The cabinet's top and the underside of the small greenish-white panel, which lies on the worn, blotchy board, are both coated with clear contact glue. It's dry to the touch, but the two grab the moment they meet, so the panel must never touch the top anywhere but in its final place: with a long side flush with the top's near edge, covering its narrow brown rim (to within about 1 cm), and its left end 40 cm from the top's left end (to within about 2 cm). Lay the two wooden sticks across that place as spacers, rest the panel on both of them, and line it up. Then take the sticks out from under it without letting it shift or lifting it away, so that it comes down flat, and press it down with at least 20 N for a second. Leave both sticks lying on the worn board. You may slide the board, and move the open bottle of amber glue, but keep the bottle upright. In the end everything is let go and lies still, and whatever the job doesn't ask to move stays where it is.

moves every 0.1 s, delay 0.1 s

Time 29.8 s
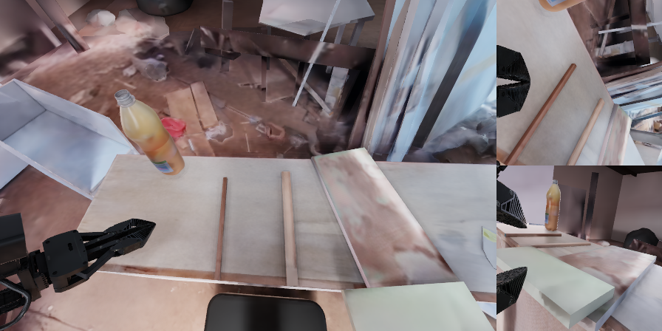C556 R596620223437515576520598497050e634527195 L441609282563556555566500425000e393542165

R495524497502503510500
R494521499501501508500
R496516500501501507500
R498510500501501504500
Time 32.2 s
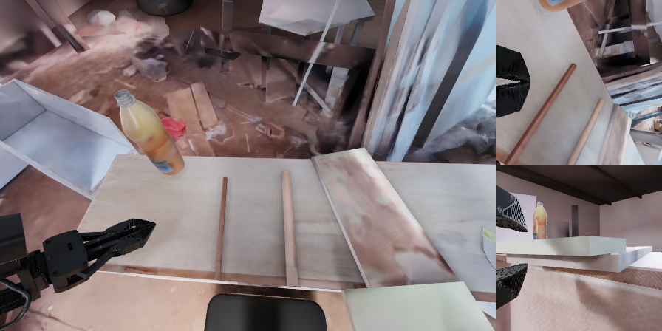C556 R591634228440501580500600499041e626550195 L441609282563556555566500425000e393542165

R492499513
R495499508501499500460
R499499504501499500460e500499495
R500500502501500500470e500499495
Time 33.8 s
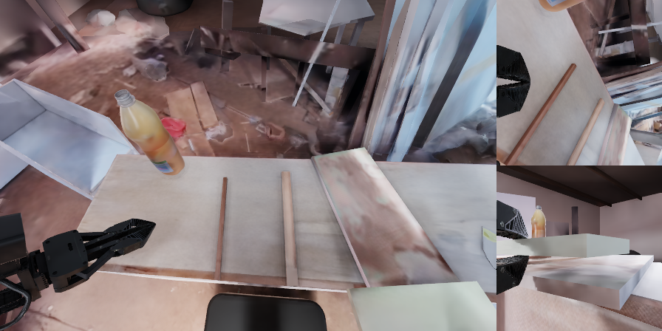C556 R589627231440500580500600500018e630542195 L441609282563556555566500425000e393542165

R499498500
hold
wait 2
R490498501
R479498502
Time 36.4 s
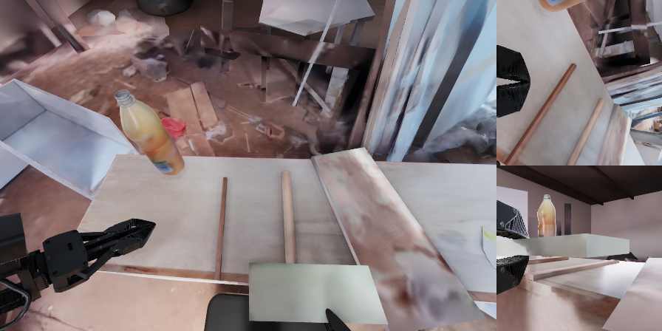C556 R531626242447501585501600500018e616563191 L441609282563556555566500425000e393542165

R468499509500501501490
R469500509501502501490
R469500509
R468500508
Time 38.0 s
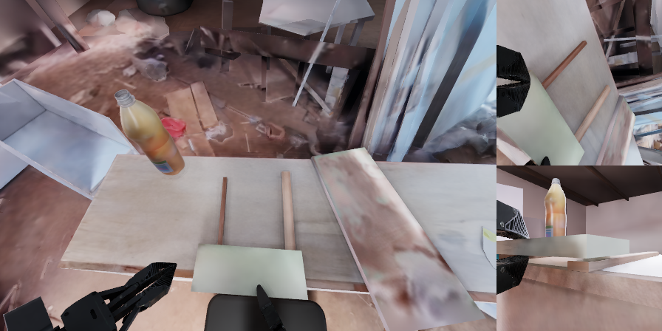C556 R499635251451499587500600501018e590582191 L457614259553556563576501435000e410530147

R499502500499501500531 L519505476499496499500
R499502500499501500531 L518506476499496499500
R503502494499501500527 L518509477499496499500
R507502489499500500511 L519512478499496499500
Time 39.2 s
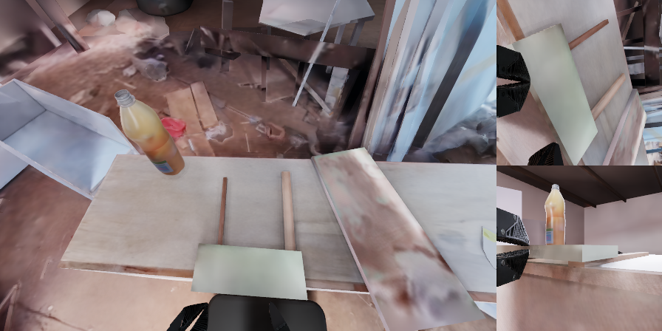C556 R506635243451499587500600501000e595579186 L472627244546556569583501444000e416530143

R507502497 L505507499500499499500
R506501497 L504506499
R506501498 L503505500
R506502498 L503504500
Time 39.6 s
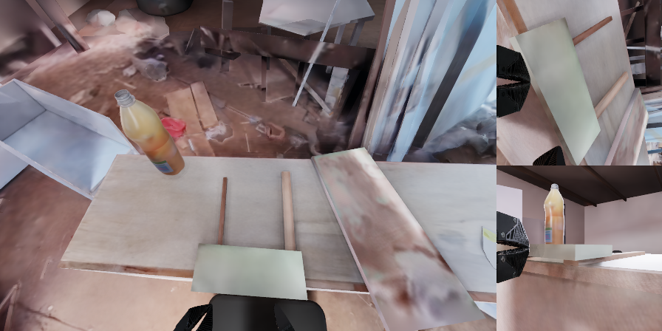C556 R509635242451499587500600501000e597578186 L474630243546556569583500444000e416532144

R506502498 L503504500500499500500e495504503
R505502498 L503504500e495504504
R504501499 L503503499
R502501499 L501502500
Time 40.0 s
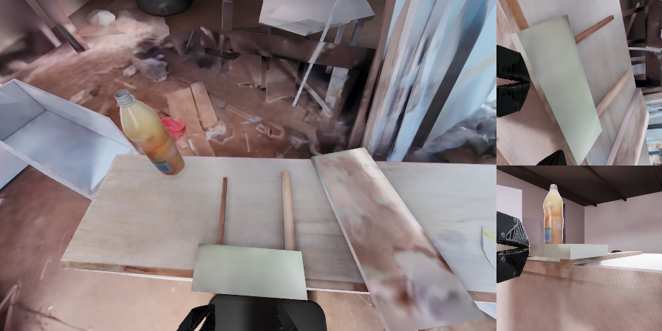C556 R511635241451500587500600501000e598577186 L475631243545556569584500445000e415533145

hold
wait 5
R500501502 L500504502
R500501505 L501508505
R500500506 L501510507
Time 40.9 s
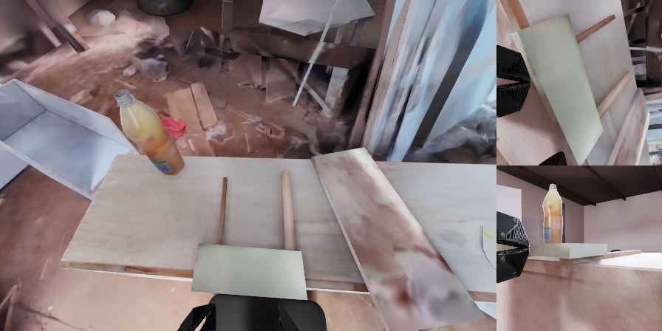C556 R511635241451500587500600500000e598577186 L475633243545556569584500445000e415535145

R500500507 L502510507
R501500508 L501506508
R501500510 L501502509
R501499511 L501499510
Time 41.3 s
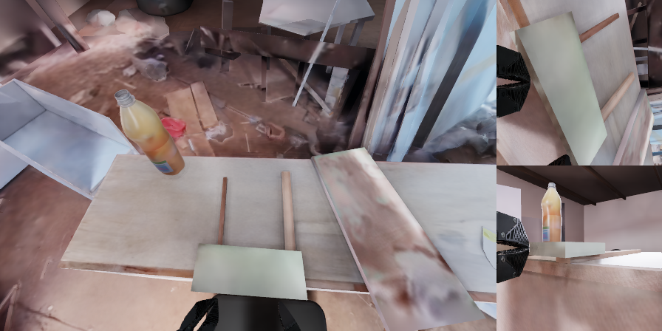C556 R511635244451500587500600500000e598577187 L475636246545556569584500445000e416539146

R500499510 L501498510
R501499509 L501498510
R501499509 L501498509
R501500508 L500498507e496504504
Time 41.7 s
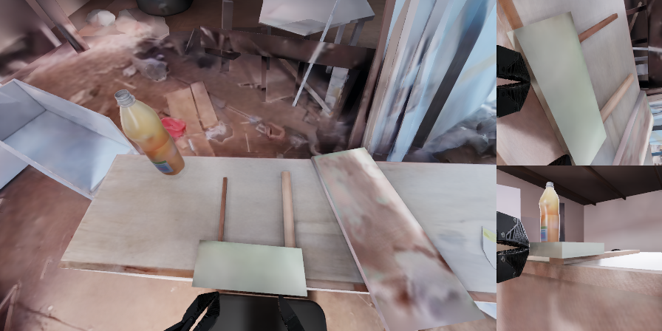C556 R511635247451500587500600500000e599577189 L475636249545556569584500445000e415541147

R501500507 L500498507e495503504
R501500507 L501499506
R501499507 L501498507
R500499506 L501498505
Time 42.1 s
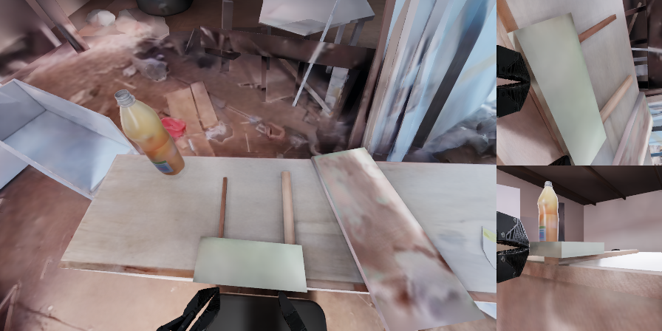C556 R511635249451500587500600500000e599577190 L475636251545556569584500445000e415543148

R500499504 L501498503
R500500503
R500500503
R500500502
R500500502
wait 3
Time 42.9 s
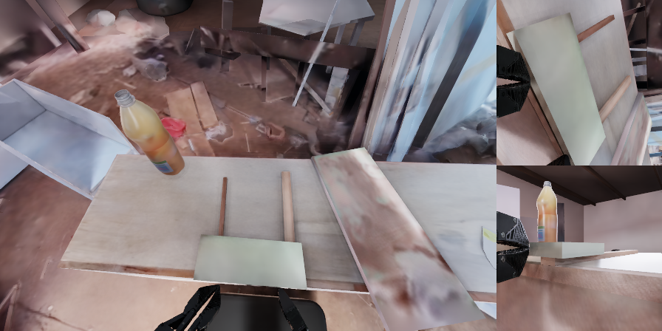C556 R511635250451500587500600500000e599577190 L476635252545556569584500445000e415543148

hold
R500500496 L499500497
R500500491 L499500493
R499488492499499494500 L499491494
R499476494498498489500 L499481496
R500465497498498486500 L500477507501505500500
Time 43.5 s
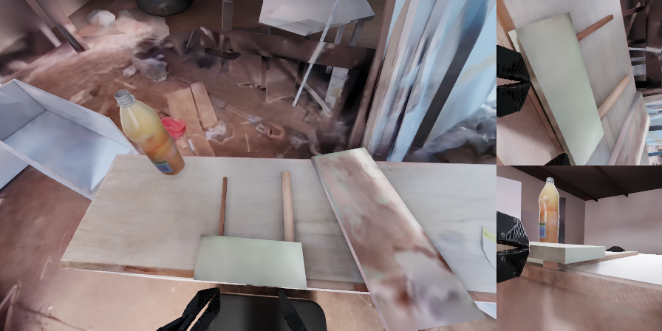C556 R511631248451506587509600499000e601576191 L476631251546556569584499445000e413541148

R501463499497498484500 L501481514501510500500
R499475498498498491500 L499489513501507500500
R501484503499498490500e510493503 L501495518502509499500
R503487508498498484500e512490500 L503500521502514499500
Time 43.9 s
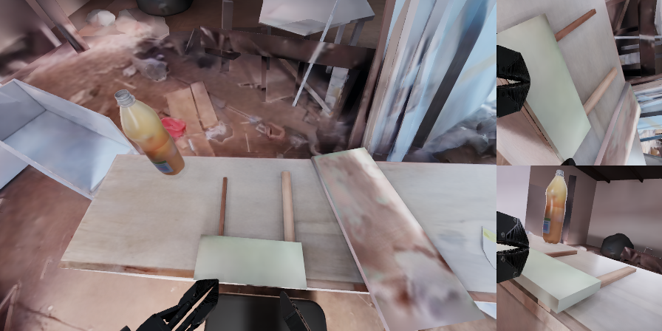C556 R511621249451518585528596496000e607573195 L478626255555555563576498435000e407542152

R506490512497498482540 L501498530504516500500
R506496515497498482540 L501498530503516499500
R507499521498498482540 L501500531503516499500
R506500522498498482531 L501501531503516500500
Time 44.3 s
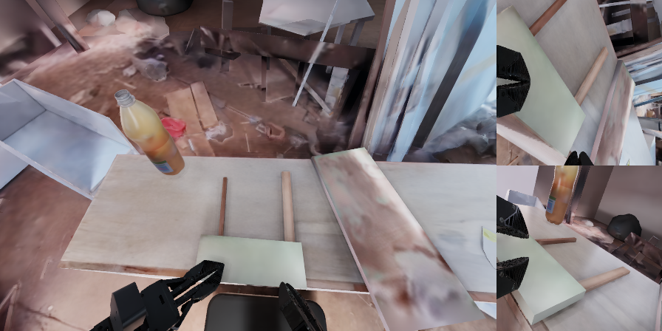C556 R513620254456536582553584492037e611569197 L480626265570551549558498419000e400551164

R507500523499498482519 L499508522502510500500
R506500524499498483510 L498513513502505500500
R506500524498498483500 L500511503
R506499524499498482500 L500505501e504504500
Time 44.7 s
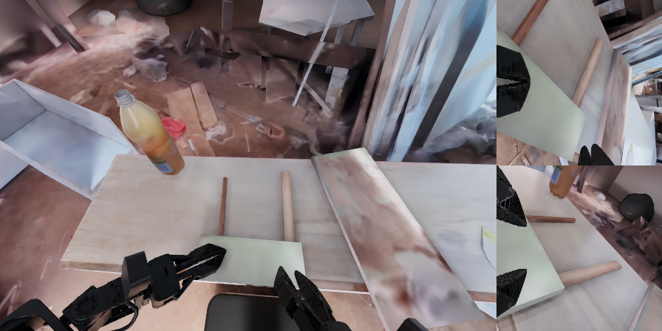C556 R516622263467552579576564490055e614567204 L480629271575550543550500413000e397557173

R505498525499498482500 Le504502497
R504499524499498483500
R503498525499497483500
R504499524498497483500
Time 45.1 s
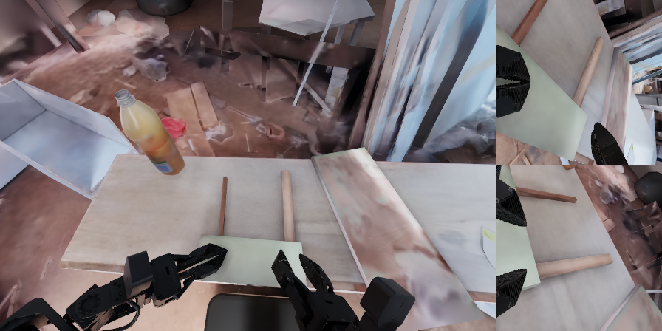C556 R519624270478562576589544490055e613567212 L480629271575550543550500413000e398558173

R503497525499498483500
R503498525499498483500
R501500525498497483500e486507520
R502501526499497482500e484507519
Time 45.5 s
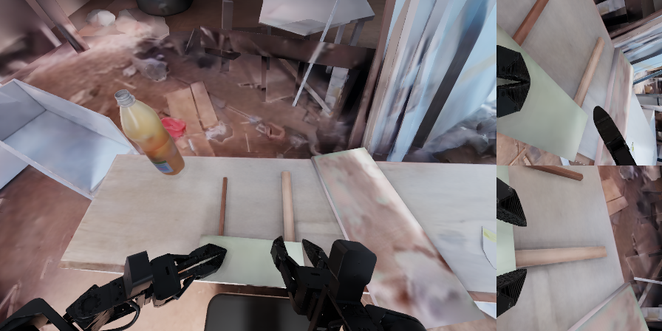C556 R521626279493569572598518492055e610568221 L480630271575550543550500413000e398558173

R503508524499498485500
R501513522499498488500
R501509515500499493500
R499510509
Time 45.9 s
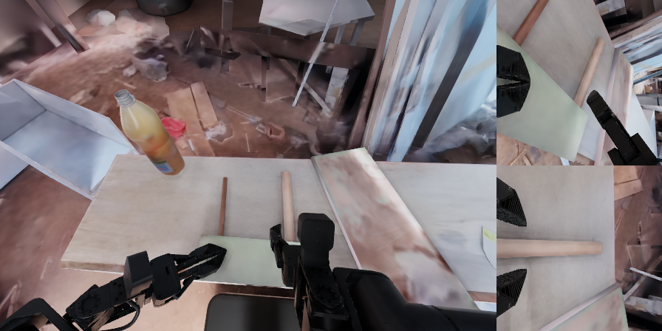C556 R522630287504570571600501494055e605570227 L480629271575550543550500413000e398558173

R500515505e496507491
R501516505e496508489
R501513501
R500510501
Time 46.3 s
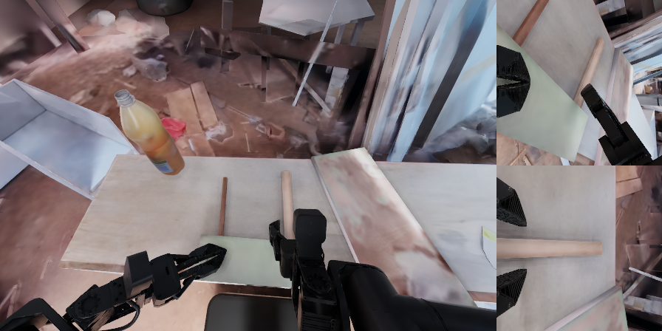C556 R523635290504570571600500494055e603572226 L480629271575550543550500413000e398558173

R499508501
R499508501
R499507500
R499506500e497506491
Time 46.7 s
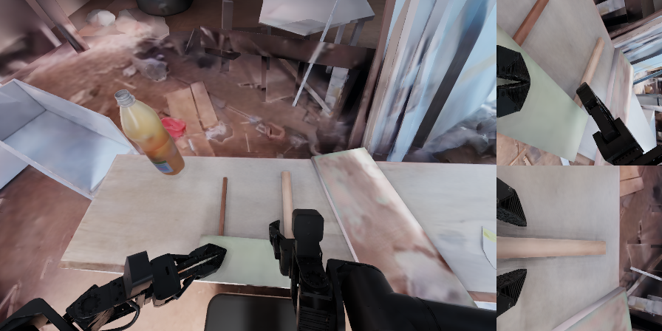C556 R523637291504570571600500494055e602573225 L480629271575550543550500413000e398558173

R499505500e497506490
R500507498
R499506499
R499503499
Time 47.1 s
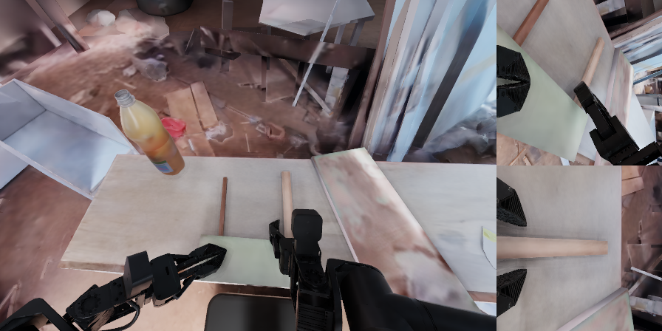C556 R523639291504570571600500494055e602574223 L480629271575550543550500413000e398558173

hold
hold
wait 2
R500501499500500500487 L499502500
R500501499499500500487 L499505500
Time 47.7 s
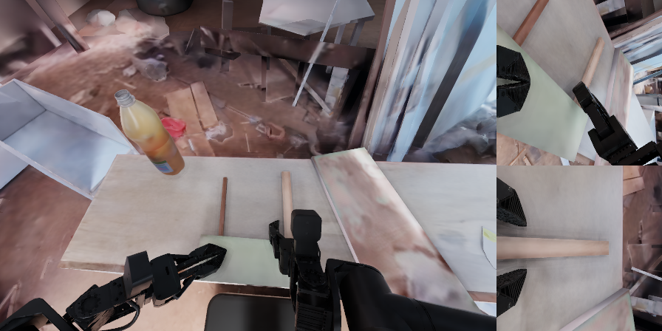C556 R523639291504570571600500494053e601574223 L480630271575550543550500413000e398558173

R500500499499500500490 L500506500
L501506499
L500506498
Re498504493 L498507497
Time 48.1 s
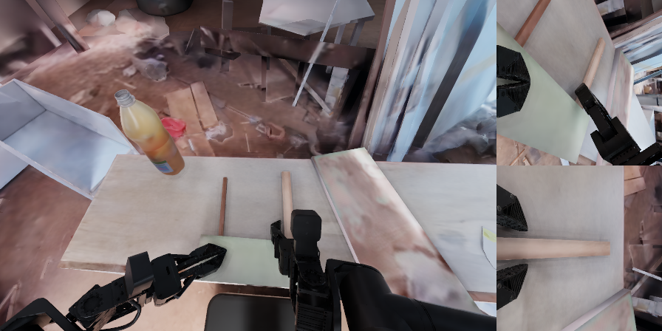C556 R523639291504571571600500494043e601574223 L480631271575549544550501413000e398559173

Re498504491 L497508496
R499501498500500500488 L497509496
R499501499500500500488 L496511495
R500500500500500500491 L496512495
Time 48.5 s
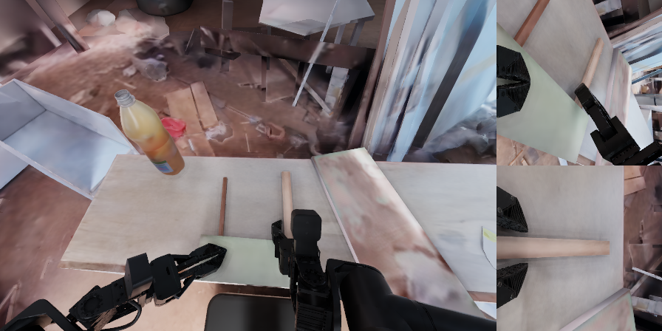C556 R523639291504571571600500494035e601575221 L480631271576548544549501413000e398559173

R501501501500500500466 L496511495498499502500
R500501500500500500468 L496511495497499502500
R500501499500500500475 L496511495497499502500
R500501499500500500475 L496511495497500502500
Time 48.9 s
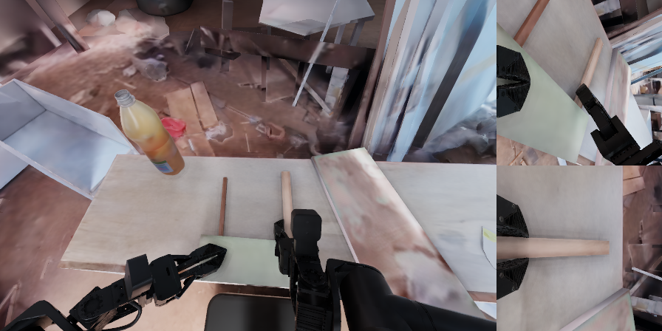C556 R523639291504570571600500494027e601575221 L480631271576547544550502413000e398559173

R500501500500500500475 L496511495497500502500
L496511495497499502500
L495511495497499502500
L495511495497499502500
L496511495497500502500
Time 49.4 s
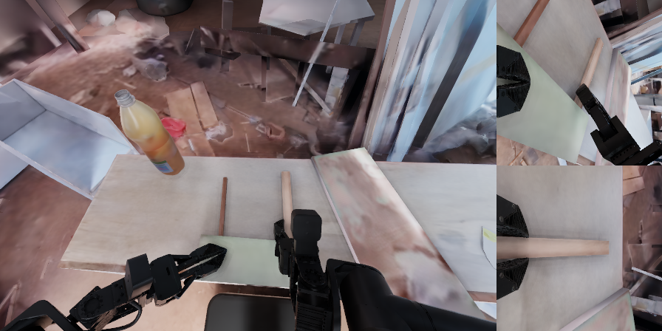C556 R523639291504570571600500494027e601575221 L480631271576548544550501413000e398559173

L496511495497500502500
L495511495497499502500
L495511495497499501500
L495511495
L495511495498500502500
L496511495498500502500
L496511495497500502500
L495511495497499502500
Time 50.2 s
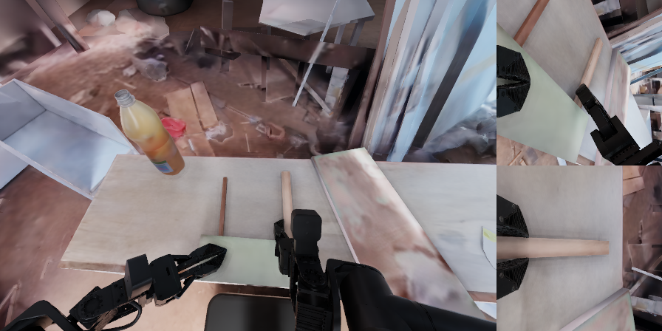C556 R523639291504570571600500494027e601575221 L480631271576547544550501413000e398559173

L495511495497499502500
R500500500 L496511495497499502500
R500498500 L496511495497500502500
R508499500 L495511495497500502500
R516499500500498500490 L495511495497499502500
R522499501 L495511495497499502500
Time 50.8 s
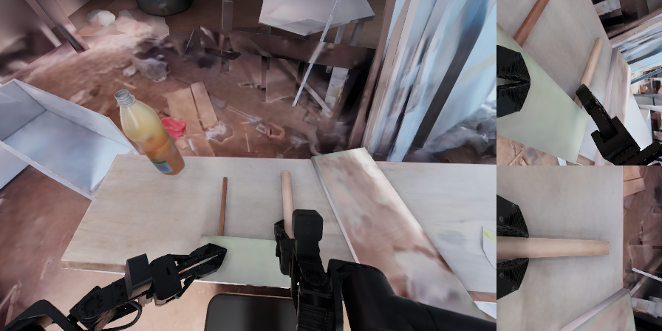C556 R525639290502571571600501497027e604573219 L480631271576547544550501413000e398559173

R525499502500499499490e519488490 L495511495498499502500
R525499503500498499490 L495511495498500502500
R525499502 L495511495497500502500
R525498501501499499490 L495511495497499502500
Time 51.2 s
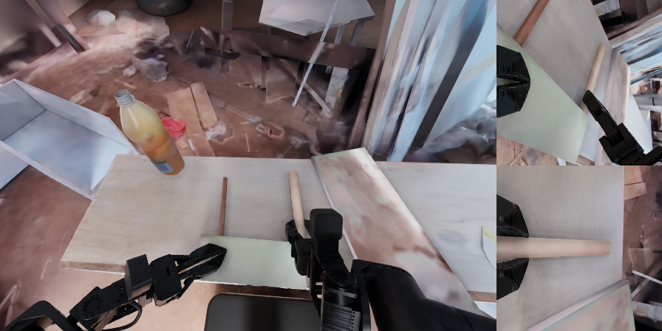C556 R533639291500571571600501499027e610568217 L480631271576547544550502413000e399559173

R523497501501498499490 L495511495497499502500
R516485501 L496511495497499502500
R509472502 L496511495497500502500
R502467505 L496510495498500502500
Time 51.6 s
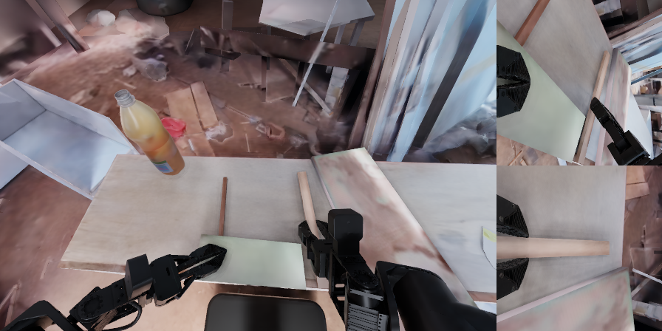C556 R539635290499571570600500501027e616563216 L480631271576548544550501413000e399559173

R501471505 L496510495498500502500
R500483504 L495511495497499502500
R500492504 L495511495497499502500
R501497502 L496510495497499502500
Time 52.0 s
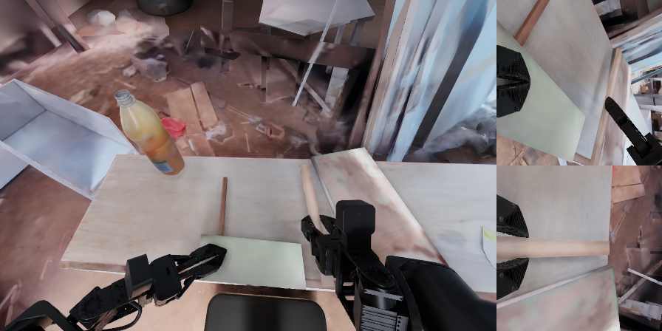C556 R539629290499571571600500501027e618561217 L480631271576548544550501413000e398559173

R501497502 L496510495497499502500
R501497502 L496510495
R500497502 L495511495
R500498502 L495511495
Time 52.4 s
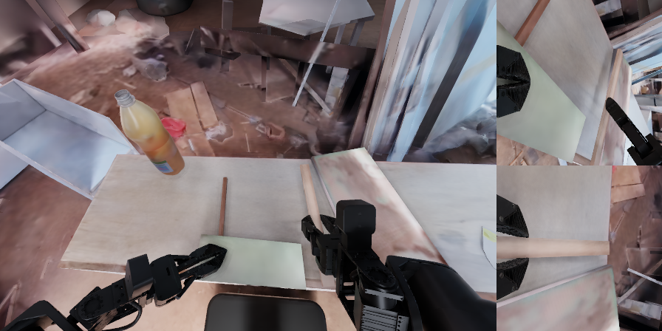C556 R539628291499571571600500501027e618561217 L480631271576548544550501413000e398559173

R500498501 L496510495
L496510495
L495511495
L495511495
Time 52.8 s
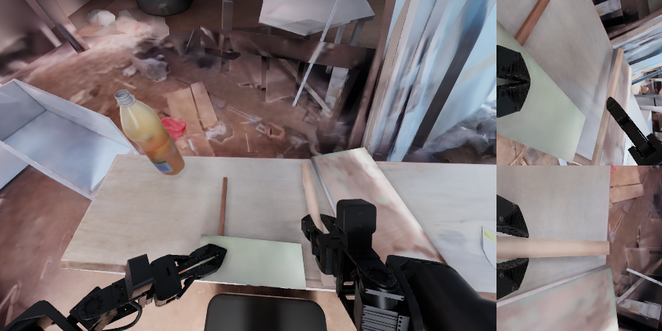C556 R539628291499570571600500501027e619559216 L480631271576548544550501413000e398559173

L496510495
L496510495
R511500499500499500490 L497508496
R521500498500498500490 L498505497
R530501497499498499490 L499502499
R531501495499497500490 L500500500
R532501495499497500490 L500492499
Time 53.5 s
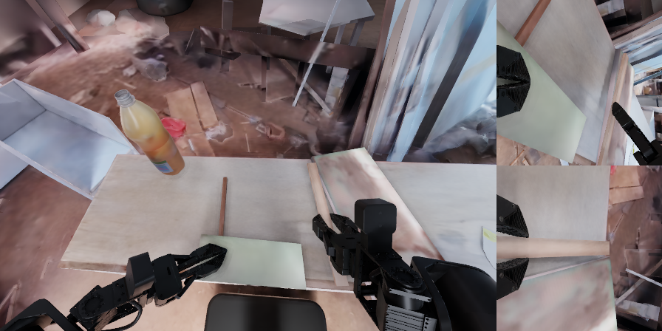C556 R548627291496570571600501505027e625551213 L480631271575550544550500414000e398558173

R534502494499498499490 L500484499
R533502494500498499490 L500482507500497500500
R533502494500497499490 L499485514499494501500
R533503493499497499490 L499491516497488501540
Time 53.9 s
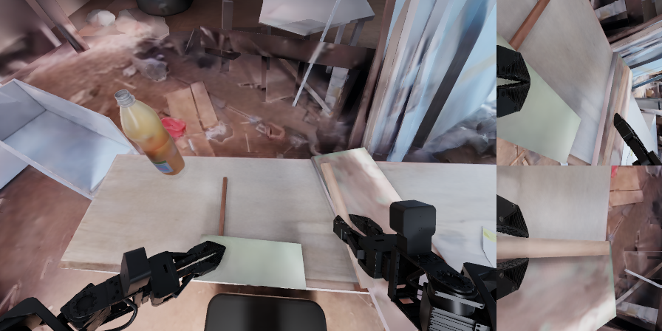C556 R560627289493570571600501509027e631539208 L479626273572552546554499416000e399558171

R534503494499498499490 L499495516497484501540
R533503494499498499490 L500498513496482501535
R533503493499497498490 L501499512496482501516
R534503493499497498490 L501498512497483501506
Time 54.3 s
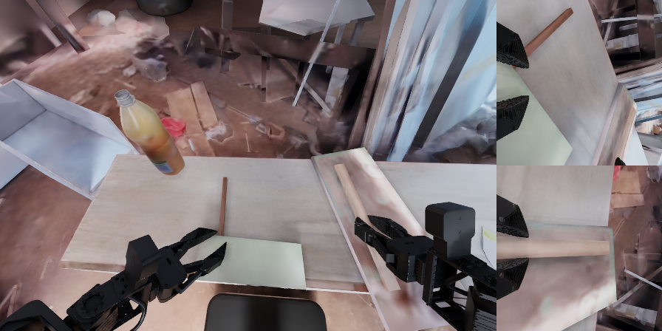C556 R572627288490570571599501513027e634528204 L477626280557557560574497432040e406562168

R534503493499498499490 L501499512496483502500
R534503493499498499490 L501499513496483502500e535520495
R533504493499498499490 L502497514497483501500e537521498
R534504494499498499490 L501498514497482501500
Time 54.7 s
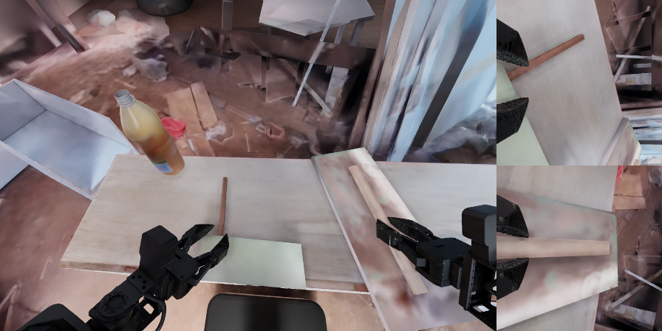C556 R584627287488570571599501517027e636518202 L476627284538563568588498453041e419568165

R533503493499497499490 L501498514497482501500
R533506493499497499490 L503498514497483500500
R531510494 L502498514496483501500e532520515
R520517495 L501500514496483501500e531519518
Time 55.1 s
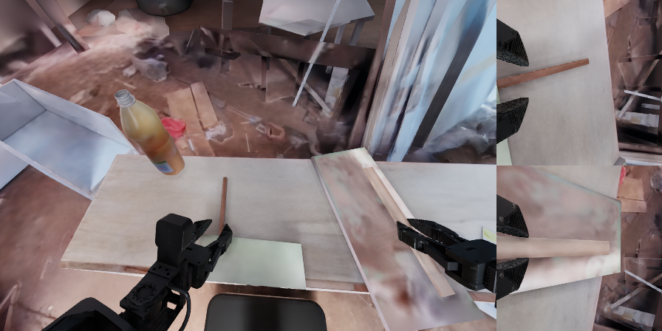C556 R596628285485570570598500521027e636514200 L474628289516568571598499479041e435576167

R508522496 L502500516497483501500
R499517496 L503509511497487501500
R498510496 L504514508498491500500e512507511
R499505497499499500516 L502518503499496500500e492504507
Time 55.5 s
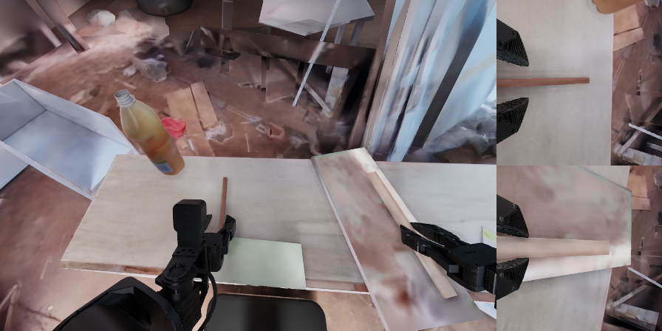C556 R598633285486570570598500520027e636516200 L474631294501571571600500499041e445581172

R500504497499499500516 L501519501
R499492497499499500514 L501519499
R499480497499500500507 L502519499
R485481496501496501461 L501512498e480501506
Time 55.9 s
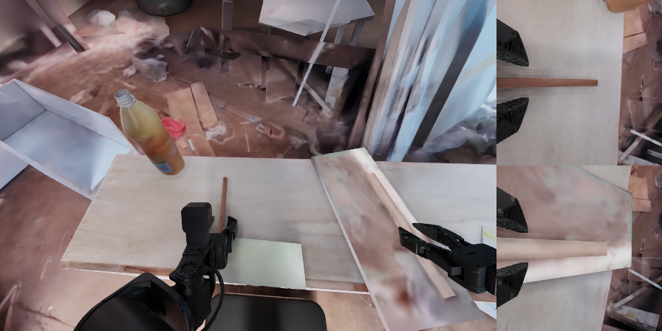C556 R597630284485570569598500521041e636515200 L474638295501571571600500499041e442581174

R472488493502493502460 L501504498e476502508
R469494491502493502469
R468499489501493502489
R465502488501492502500 Le485501507
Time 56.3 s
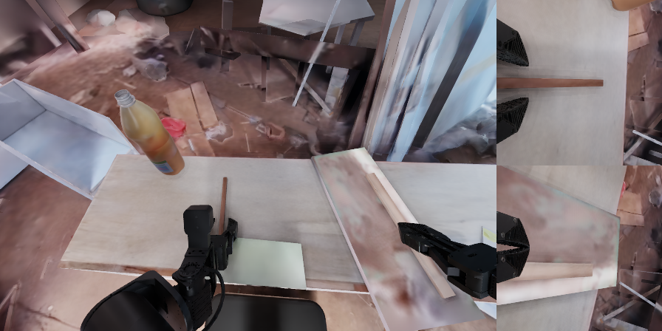C556 R586625283477567571595500531000e636513200 L474639294501571571600500499041e436582176

R463503487502491502500 Le481501509
R463503487502491502500
R462503487501492503500
R462503488501492503500
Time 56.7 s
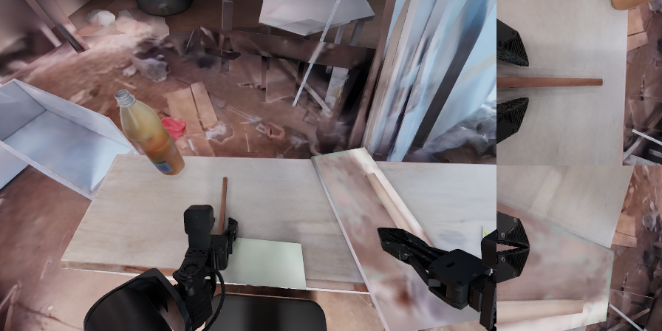C556 R569625279465563569590501545000e636518201 L474639294501571571600500499041e432582178

R463503488502491502500 Le480500510
R463503488502491502500 Le478500512
R463503488501492503500 L498500501
R462503488501492503500 L500501500
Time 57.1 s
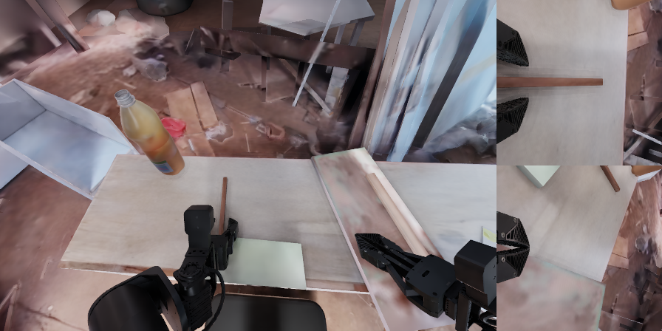C556 R557625276456559567584501554000e635524201 L474639294501571571600500498041e428582180

R461502488502491502500 L500501499
R461502488502491502500 Le486499508
R462502488501491503500 Le485499509
R462502488501491503500
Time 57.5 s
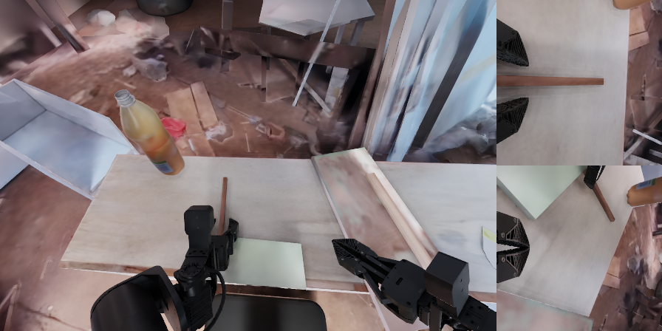C556 R542625272446556563577501564000e634531203 L474639294501571571600500499041e427582181

R462501489502491502500
R462500489502491502500
R465500490502492503500
R470501492502493502500 Le490499507
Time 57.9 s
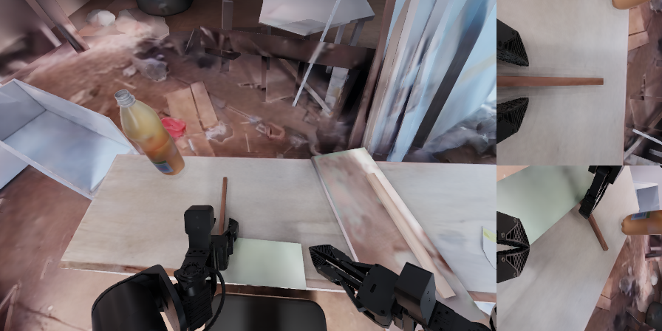C556 R528625269437552558568500573000e632538204 L474639294501571571600500499041e425582182

R480503493501495501500 Le490499507
R486507495500497501500
R489511495500497501500
R490511495
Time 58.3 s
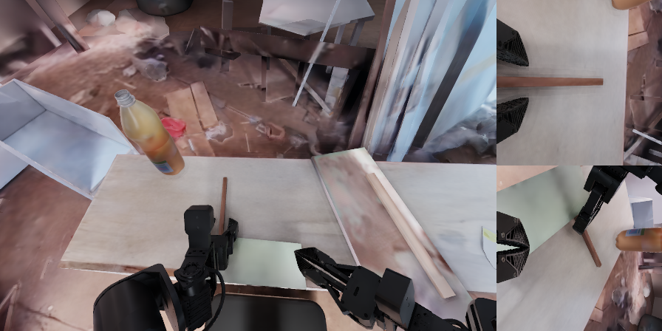C556 R521627268434550556564499577000e630543205 L474639294501571571600500499041e423582183

R493509496
R496509496
R498509497
R499509497 Le494499505
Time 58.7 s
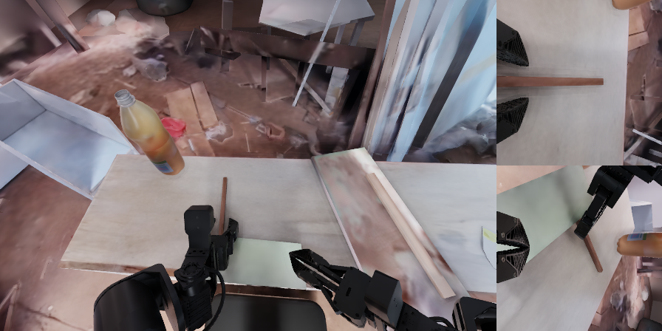C556 R520629268433549555564499577000e628546206 L474639294501571571600500499041e422582184

R499508497 Le494499505
R500508496
R499507496
R499507496
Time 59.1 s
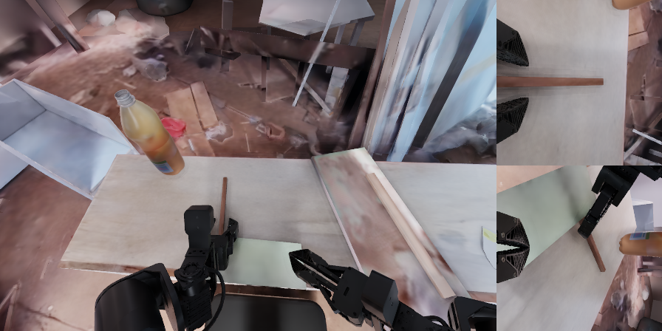C556 R520631268433549556564499577000e628547206 L474639294501571571600500499041e421581184

R499505496
R499503496
R499502496
R499502496
